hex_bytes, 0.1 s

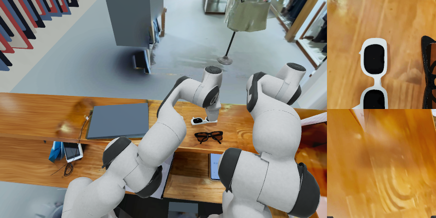R 513 678 527, 0 100 -1, -32 -1 -95, 78. L 236 711 558, 10 99 1, 12 0 -99, 78. Camera 1091, 0 78 63, 100 0 0

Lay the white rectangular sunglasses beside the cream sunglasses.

done
